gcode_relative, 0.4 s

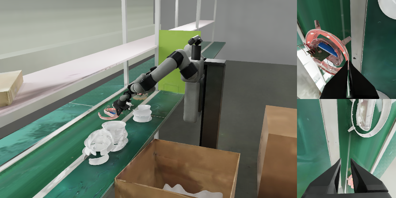R 506 -287 93, 30 0 -95, 95 4 30, 26. L 483 150 78, 34 -4 -94, -94 5 -34, 2. Camera -377 1675 829, 36 -87 -34, -92 -38 0

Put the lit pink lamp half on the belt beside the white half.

T1 G91 G1 X0.0 Y0.0 Z0.0 A0.0 B0.0 C0.0 S26.1
T2 G91 G1 X51.7 Y-73.8 Z-19.7 A0.0 B-0.3 C11.0 S0.0
